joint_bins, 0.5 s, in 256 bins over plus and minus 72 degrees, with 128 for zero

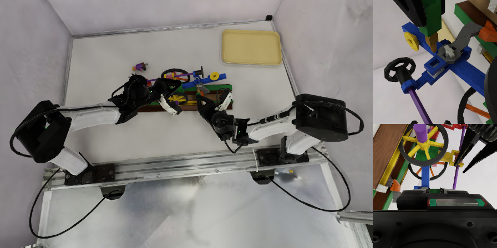R joints 73 93 31 46 48 83, 233 -74 158, 90 39 -19, 3 37 93, 17. L joints -50 96 47 32 13 107, 288 10 187, 44 -85 -27, 9 35 -93, 20. Camera -145 5 885, 36 -2 -93, -9 -100 -2

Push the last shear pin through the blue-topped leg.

125 129 131 128 125 127 10 128 128 128 128 128 128 54
